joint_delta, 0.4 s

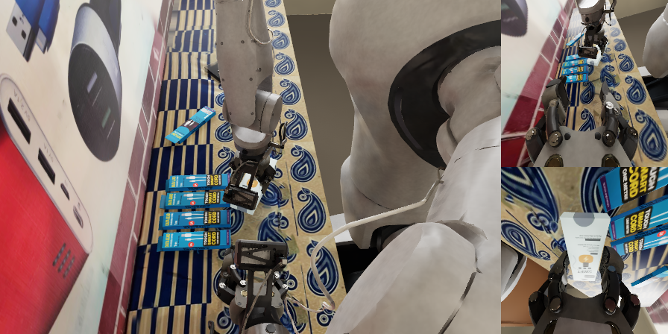R joints -150 101 118 -110 42 15 20, 253 -60 52, 0 -1 -100, 91 -41 0, 59. L joints 149 40 -88 -103 48 2 66, 275 206 198, 10 -95 -29, -97 -3 -22, 57. Camera 288 519 797, -4 -65 -76, -100 5 0

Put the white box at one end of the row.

R515499461511340398505493 L500500500500500500500501
